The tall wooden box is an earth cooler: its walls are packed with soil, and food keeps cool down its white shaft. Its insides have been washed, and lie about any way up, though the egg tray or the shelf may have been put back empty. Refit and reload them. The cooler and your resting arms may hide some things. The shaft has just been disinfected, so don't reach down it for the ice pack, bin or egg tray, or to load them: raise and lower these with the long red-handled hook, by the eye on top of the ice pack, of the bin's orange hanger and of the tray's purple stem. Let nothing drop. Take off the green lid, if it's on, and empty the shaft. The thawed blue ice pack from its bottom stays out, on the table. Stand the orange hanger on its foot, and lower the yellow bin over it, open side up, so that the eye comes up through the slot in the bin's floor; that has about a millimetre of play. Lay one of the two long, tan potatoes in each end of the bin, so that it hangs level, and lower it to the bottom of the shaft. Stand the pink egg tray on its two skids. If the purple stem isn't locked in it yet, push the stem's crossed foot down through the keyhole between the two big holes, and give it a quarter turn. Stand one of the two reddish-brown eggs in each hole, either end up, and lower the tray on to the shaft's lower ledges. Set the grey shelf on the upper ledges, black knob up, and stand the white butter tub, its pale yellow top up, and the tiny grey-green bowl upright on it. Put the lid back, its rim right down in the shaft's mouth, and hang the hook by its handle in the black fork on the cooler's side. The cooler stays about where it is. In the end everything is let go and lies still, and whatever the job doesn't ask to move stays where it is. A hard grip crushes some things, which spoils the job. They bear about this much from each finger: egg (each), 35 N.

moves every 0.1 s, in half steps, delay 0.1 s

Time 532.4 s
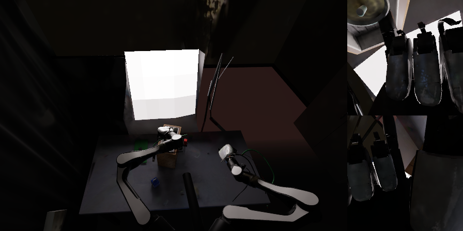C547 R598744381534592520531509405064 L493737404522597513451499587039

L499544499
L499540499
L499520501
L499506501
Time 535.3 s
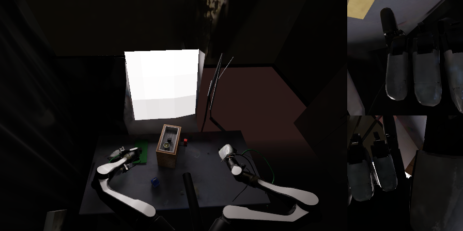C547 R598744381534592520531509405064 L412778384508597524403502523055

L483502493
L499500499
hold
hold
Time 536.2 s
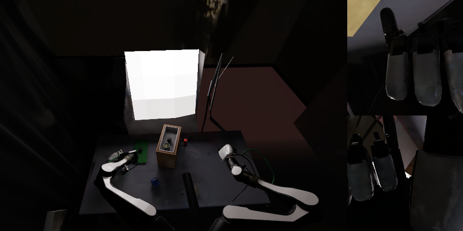C547 R598744381534592520531509405064 L408786384505597526402500519055

L504514502
L501504501500500500460
L499500501500498500460
L499500501500498500460
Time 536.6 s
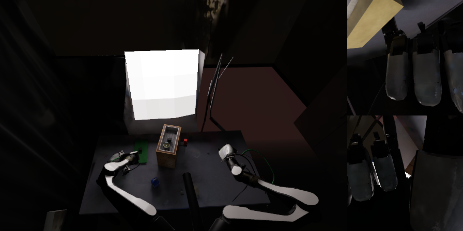C547 R598744381534592520531509405064 L409789384506597525402501520041

L499500501500500500470
L500500500500500500470
L500500500500500500470
L503470500
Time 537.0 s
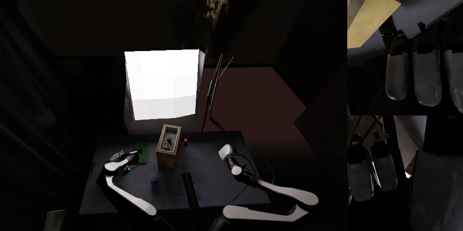C547 R598744381534592520531509405064 L409789384505597525402500519034

L505440503
L543426524499508496490
L573424536498514491490
L602424551498520489490
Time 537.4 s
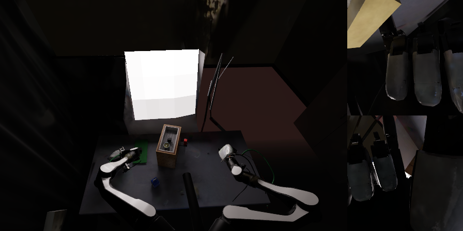C547 R598744381534592520531509405064 L413779387507597522403502523034

L616426554498524489490
L613414554499526490490
L609404550499526490490
L600394545502524493490
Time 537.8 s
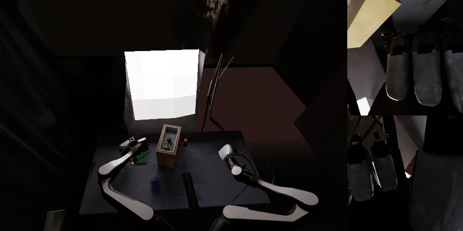C547 R598744381534592520531509405064 L433764396517597517408510538034

L593388540503524495490
L595392543504528496490
L598396549507530499490
L614416559508534500490
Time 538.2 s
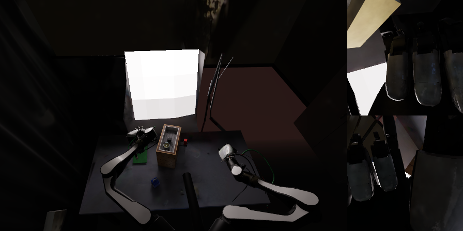C547 R598744381534592520531509405064 L449743404522597513417511554034

L625430565510536502490
L638454564511536503490
L648468560511538503490
L650482551508538506490
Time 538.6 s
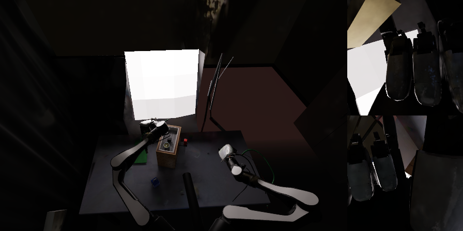C547 R598744381534592520531509405064 L470731415522596514430506571034

L646486543508534506490
L613504536505522503490
L581520530503514500490
L541522519
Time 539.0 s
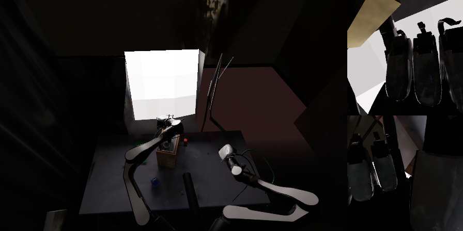C547 R598744381534592520531509405064 L494730423523596515445500584034

L515512511
L504504504
hold
hold
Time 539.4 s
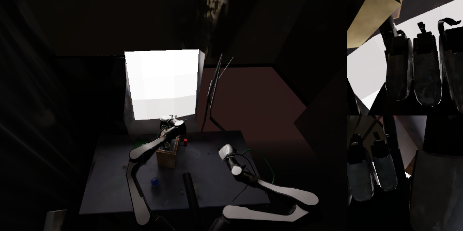C547 R598744381534592520531509405064 L497733424523596514446500584034

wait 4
L500506503493496501490
L503512506487494504490
L507512507491496502490
L510508508
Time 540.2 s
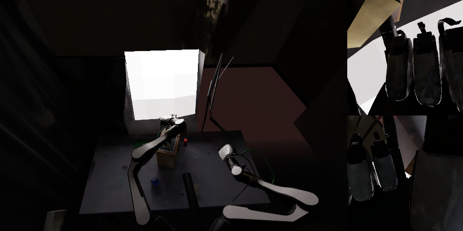C547 R598744381534592520531509405064 L497734425521597510444503583034

L508512503
L503516500
L499532499
L497544500
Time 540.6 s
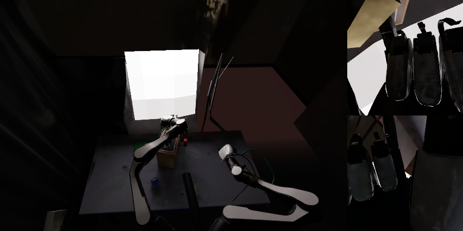C547 R598744381534592520531509405064 L498736426521597510443504582034

L497546500
L497540500
L497522500
L497508500
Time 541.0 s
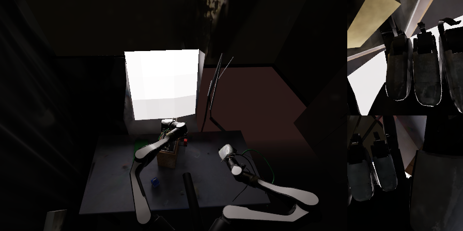C547 R598744381534592520531509405064 L498744426521597509444504583034

hold
hold
L499502499500500500522
L499504499500500500522
L503474500500500500518
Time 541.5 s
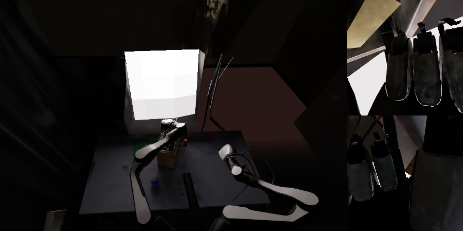C547 R598744381534592520531509405064 L498744426521597510444504583036

L508444503499498499511
L486426499503510495508
L456424493508522490506
L400462485509532489506
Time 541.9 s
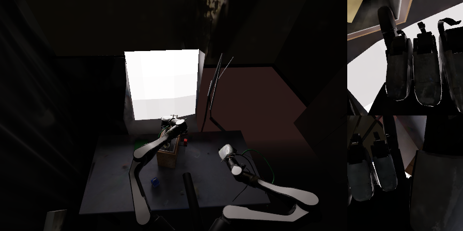C547 R598744381534592520531509405064 L498734426523597510449504586045

L354494484508536488506
L336540470505534493506
L332562465506530500506
L352588464502524511505
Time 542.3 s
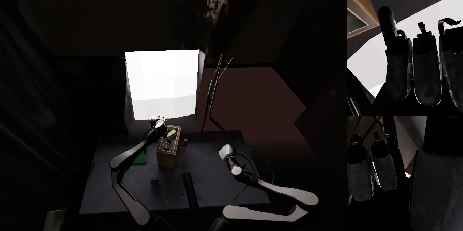C547 R598744381534592520531509405064 L476734423530595507473501596047

L373600466500518518505
L396612477497514524505
L411620488494512527500
L421620493492512526500
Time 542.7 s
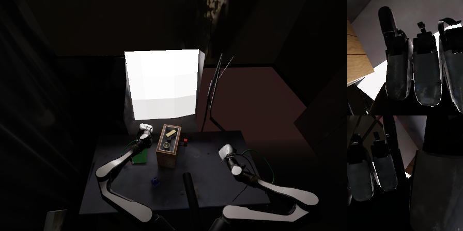C547 R598744381534592520531509405064 L454754419518598505485498599047

L422618494492510526500
L442592495493508519500
L459570494495506515500
L483536499497504508500
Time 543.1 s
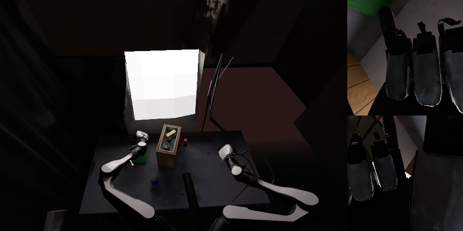C547 R598744381534592520531509405064 L440773418503600501491499600048

L497516497
L504506499
hold
hold
